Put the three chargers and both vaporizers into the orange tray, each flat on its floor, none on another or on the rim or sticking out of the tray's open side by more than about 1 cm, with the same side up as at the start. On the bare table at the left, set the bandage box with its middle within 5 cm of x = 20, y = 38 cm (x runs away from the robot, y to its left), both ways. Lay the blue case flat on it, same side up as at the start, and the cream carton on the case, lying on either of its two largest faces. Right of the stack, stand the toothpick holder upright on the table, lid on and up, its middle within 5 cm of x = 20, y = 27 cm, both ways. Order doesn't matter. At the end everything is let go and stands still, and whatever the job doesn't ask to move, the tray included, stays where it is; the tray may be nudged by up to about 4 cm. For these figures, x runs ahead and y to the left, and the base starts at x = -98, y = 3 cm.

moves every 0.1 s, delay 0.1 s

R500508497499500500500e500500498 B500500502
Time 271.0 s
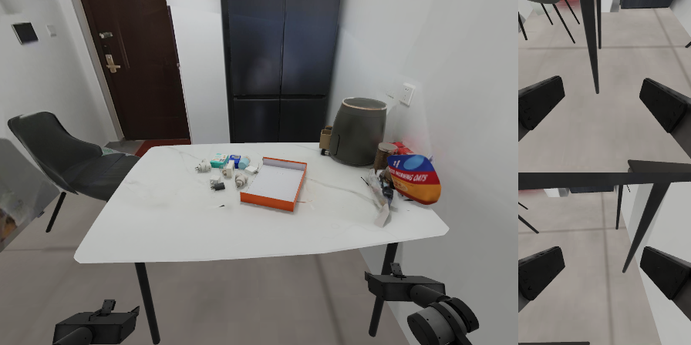C531 R594671373501567574600502496086e599633248 L393689360496569572600504501087e390636236 E500532

R500533486495500500500e499502492 L501498502
R500561473490499500500e499503487 L501498502
R501584457487498500500e499503481
R502599440484498499500e499504476
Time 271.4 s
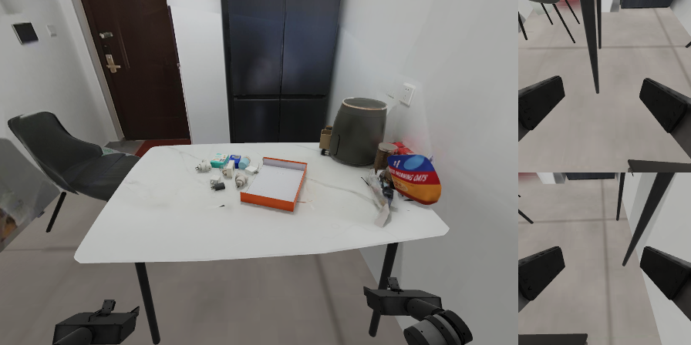C531 R594683368501571570600501497086e599634246 L393689360496569572600505501087e390636236 E500532

R503608422482498499500e499503474
R504608406481498500500e499502472
R505601392481498500500e499501471
R505587386482499500500e498500472
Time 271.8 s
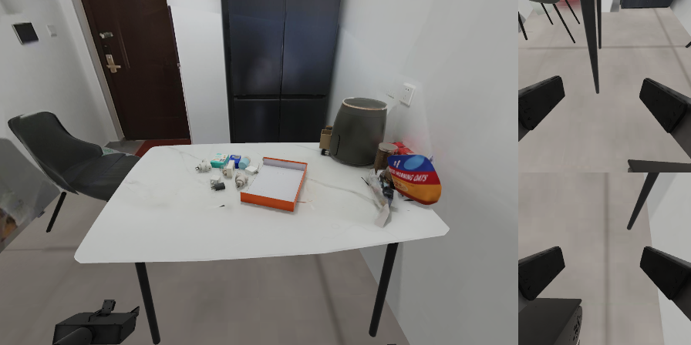C531 R595728337500586550600499501086e599635236 L393689360496569572600505501087e390636236 E500532

R506571388483499501500e498499475
R505554399485499501500e499499479
R504537420489500501500e499499484
R503520451494500500500e499499490
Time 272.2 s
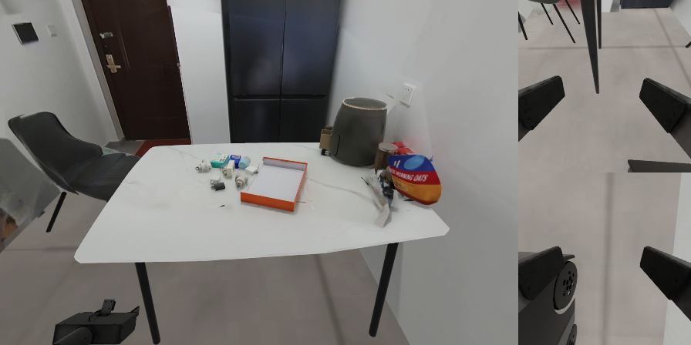C531 R597762288498596526600501505086e598635225 L393689360496569572600505501087e390636236 E500532

R500507479497501500500e500499495
R500502493
R500501496
R500501496
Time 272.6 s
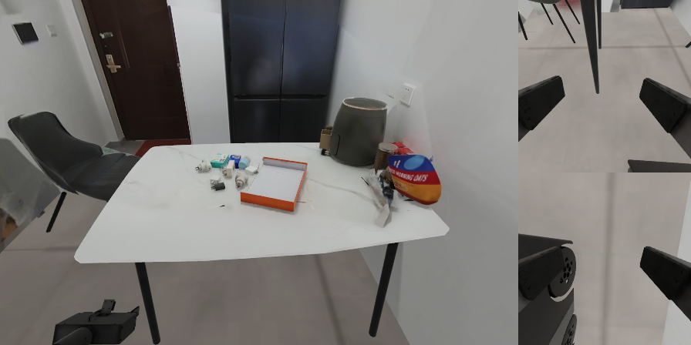C531 R597766280498597523600501505086e598635223 L393689360496569572600505501087e390636236 E500532

R500501496
R500501496
R500500497
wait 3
L498500500e499500500
L494502498499499500500e494499500
L487504496498499499500e487498500
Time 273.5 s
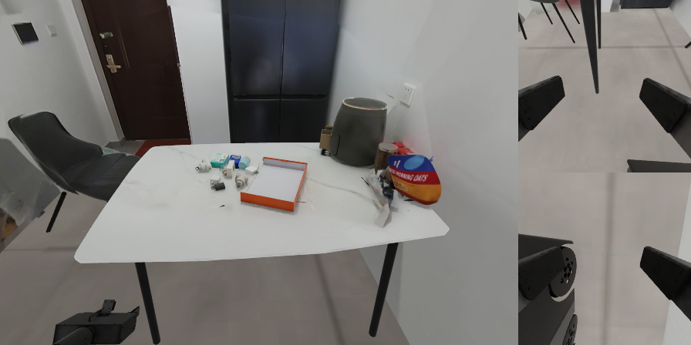C531 R597766280498597523600501504086e598635223 L393689360497569572600504501087e390636236 E500532

L479504495497498498500e481497501
L472504493496497498500e476495501
L467503492496497498500e471493501
L463502491495496498500e466490502
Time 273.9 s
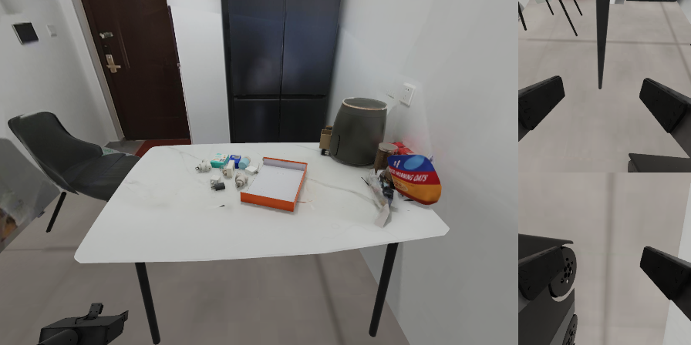C531 R597766280498597523600501504086e598635223 L383691357496573568600502504087e380634236 E500532

L459499491494495498500e463486503
L455495490494495498500e460482504
L453491490494494497500e458478504
L453486490494494497500e457474505
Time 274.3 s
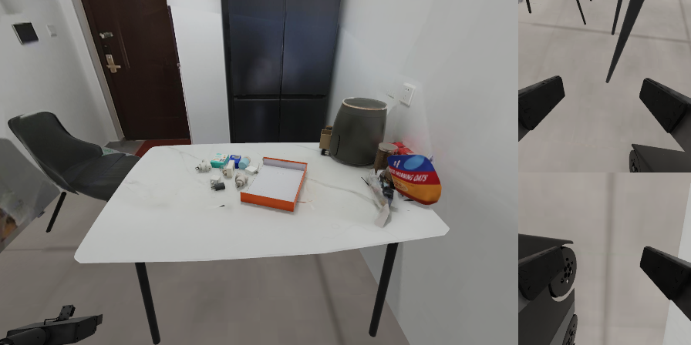C531 R597766280498597523600501504086e598635223 L367691353494578562599499511087e367629238 E500532

L453480491494494497500e457469505
L455474491494493497500e458464507
L459469491494493497500e459459507
L463464492494494497500e463455508
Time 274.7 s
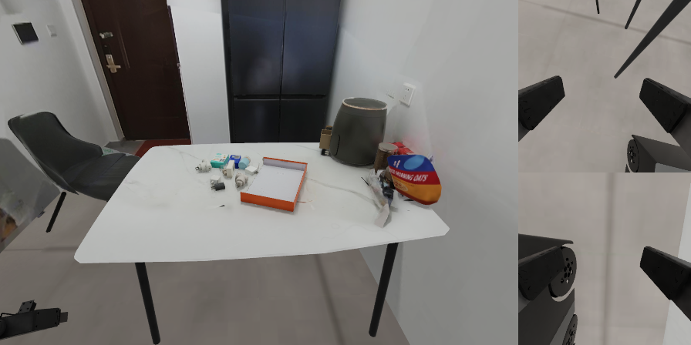C531 R597766280498597523600501504086e598635223 L346683349492584554598496521087e348616240 E500532

L467459493494494497500e466452509
L473456493494494497500e470449509
L480453493494494498500e475446509
L485450493494495498500e479443509
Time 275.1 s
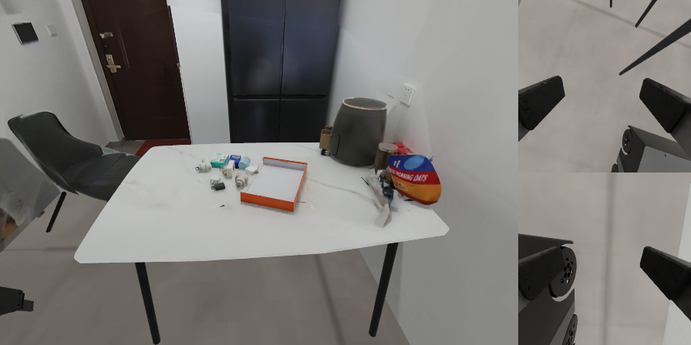C531 R597766280498597523600501504086e598635223 L331663346491590543594494533087e332592245 E500532

L492450492494496498500e485443509
L498450492494495498500e490443509
L504452491494496498500e495445509
L509454490494497498500e500447508
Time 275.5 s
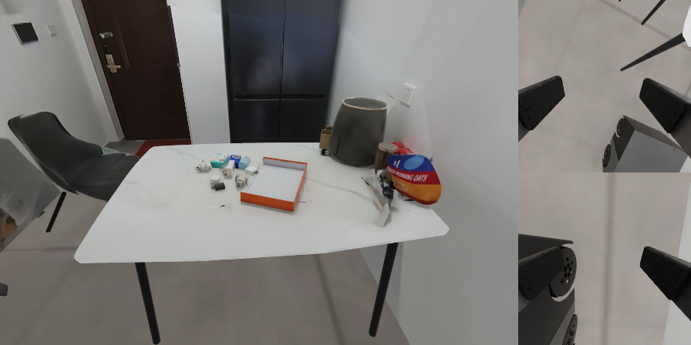C531 R597766280498597523600501504086e598635223 L329641343491594534591494540087e326568249 E500532

L513457490494497499500e504448508
L516462489494497499500e507453507
L518467488494497499500e509456507
L518468489495497500500e511460505
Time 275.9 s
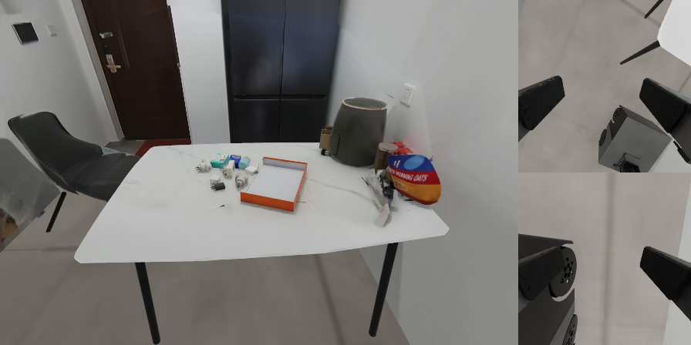C531 R597766280498597523600501504086e598635223 L335624338492596525589495545087e328547252 E500532

L518473489495498500500e512466505
L517477489495499500500e512471504
L515482490496499500500e511476504
L513487492497499500500e509481503
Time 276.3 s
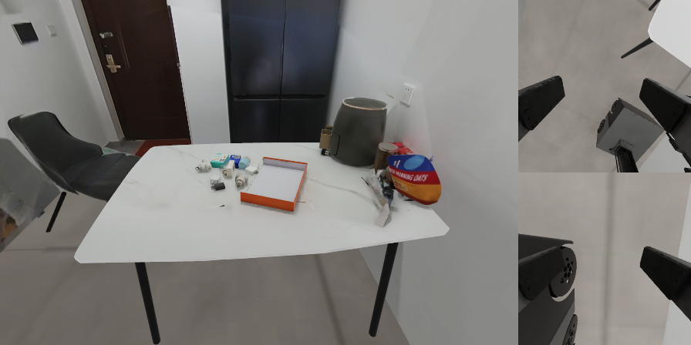C531 R597766280498597523600501504086e598635223 L342612333492598518588498548087e333532254 E500532

L509490495497499500500e507487503
L505495497e504493502
L502498499e501497500
hold
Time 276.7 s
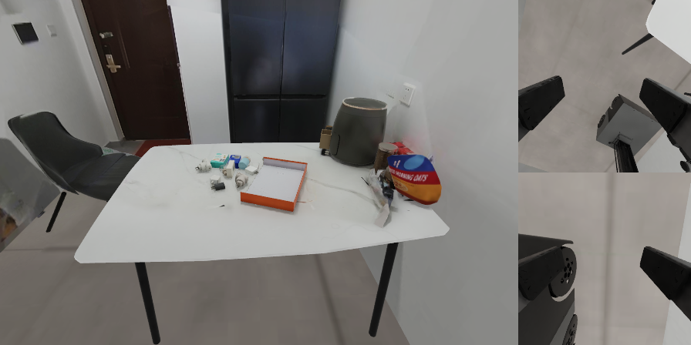C531 R597766280498597523600501504086e598635223 L346609331492599515587500549087e335527255 E500532

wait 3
B505500497
B510499494
B515499492
B518499492
B519498491
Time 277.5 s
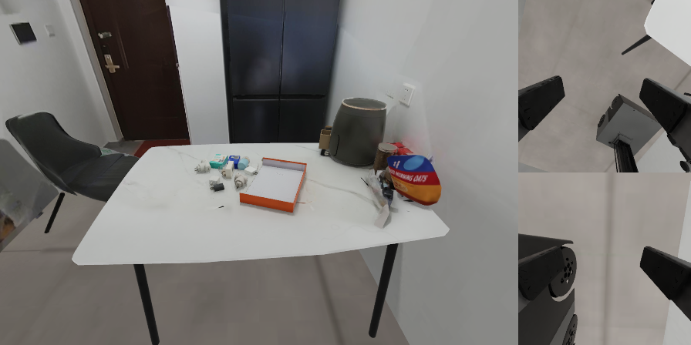C532 R600767281497597523600501507086e603636224 L348610327491599515586500551087e339528250 E500532

B519498490
B519498490
B519497490
B519497490
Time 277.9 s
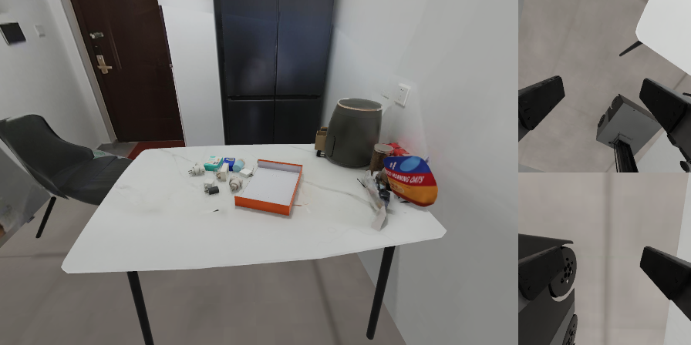C531 R600766283497597523600501506086e602635226 L348609330491599515586500550087e339528254 E500532

B519497490
B519498490
B519498490
B519498490
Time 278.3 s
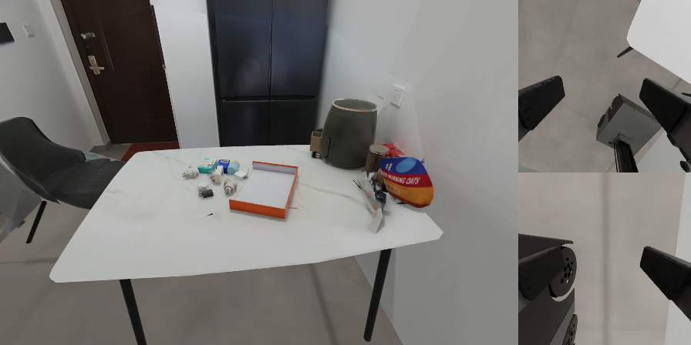C531 R600764282497597523600501506086e602633225 L348608330491599515587500550087e339526254 E500532

B519498490
B519497490
B519497490
B519497490
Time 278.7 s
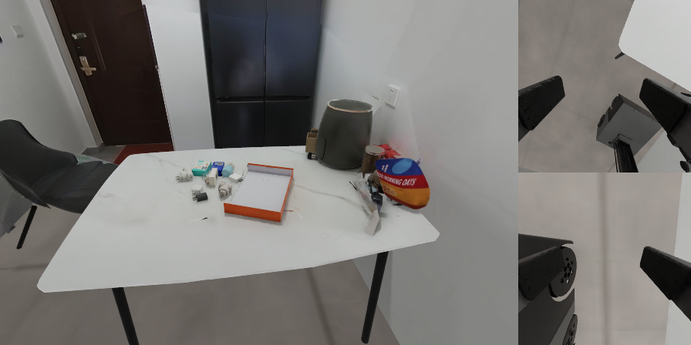C532 R599768283497597523600501506086e602637226 L347611330491599515586500551087e339529253 E500532

B519498491
B519498490
B519498490
B519498490
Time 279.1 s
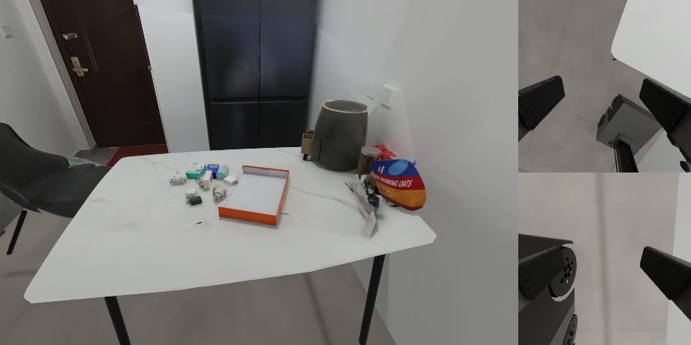C532 R598767281497597523600501506086e600636224 L346610329491599515587500550087e337528252 E500532

B520497490
B520497490
B520497490
B519498490
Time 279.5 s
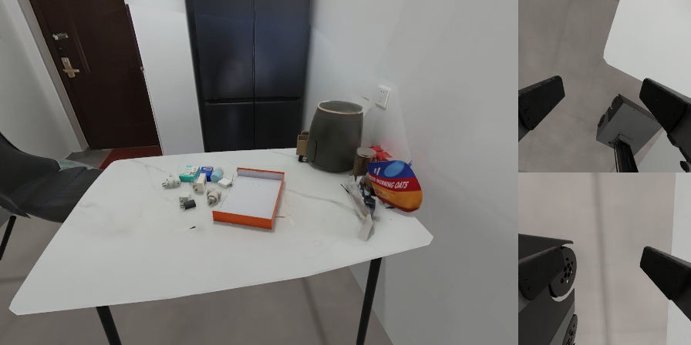C532 R600768281497597523600501507086e603637224 L347611325491599514586500551087e339530249 E500532

B519498490
B519498490
B519498490
B519498490
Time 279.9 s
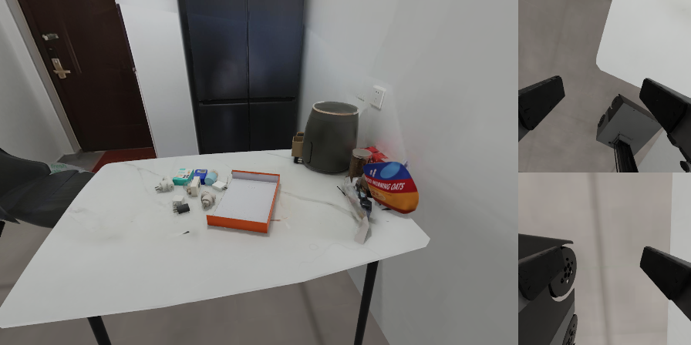C532 R600764280497597523600501506086e602633224 L348607327491599515586500551087e339525250 E500532

B519498491
B519497491
B519497490
B519497490
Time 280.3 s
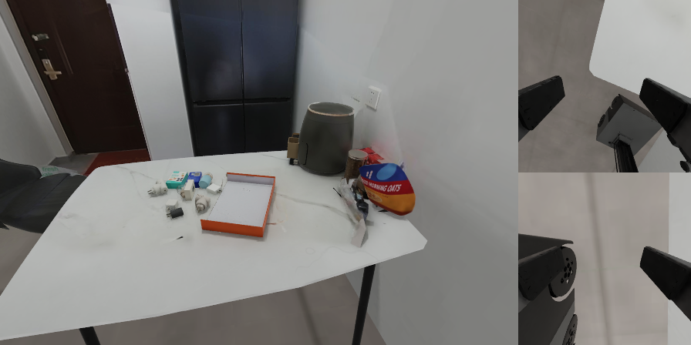C532 R602766281497597523600501506086e605634225 L350609327491599515586500551087e341527251 E500532

B519498490
B519498490
B519498490
B519498490
